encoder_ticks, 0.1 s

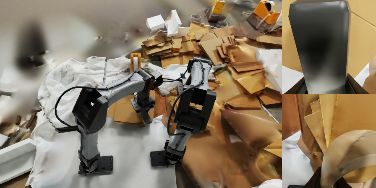R joints -25 92 74 -79 -7 -20, 238 -277 124, -6 15 -99, -9 -99 -15, 13. L joints -50 108 88 -75 3 -67, 210 -71 101, -8 3 -100, 30 -95 -5, 40. Camera -185 -38 838, 56 -4 -82, -9 -100 -1
1768,3094,2892,1149,1972,1816,13,1485,3275,3054,1198,2079,1282,40

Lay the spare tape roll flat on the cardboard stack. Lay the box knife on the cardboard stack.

1779,3087,2917,1146,1990,1830,7,1531,3386,3220,1154,2067,1571,35
